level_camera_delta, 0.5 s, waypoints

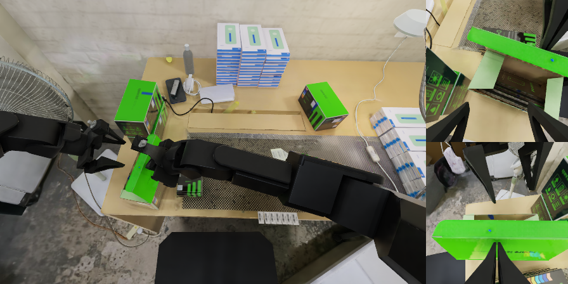R -164 470 192, -77 62 13, 18 2 98, 2. L -258 481 236, 66 75 12, 19 0 -98, 70. Base. Camera 647, 1 87 50, 100 -1 0

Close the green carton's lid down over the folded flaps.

R457540514501501501501 L500500500500500500499
